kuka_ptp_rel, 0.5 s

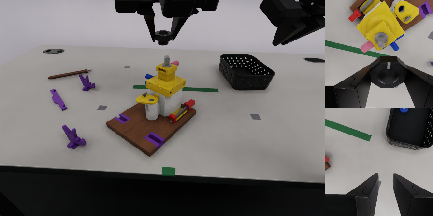R joints 10 78 55 -44 -3 -7, 301 -255 194, 41 14 -90, 33 -94 0, 21. L joints -56 116 110 -75 -16 110, 287 9 202, 26 7 -96, -27 96 -1, 42. Camera -110 -2 301, 80 2 -60, 4 -100 2

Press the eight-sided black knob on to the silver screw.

R: GRIP(20.2)
L: PTP_REL {A1 -1.14, A2 -0.54, A3 -3.36, A4 3.05, A5 0.02, A6 1.01}
L: GRIP(30.6)
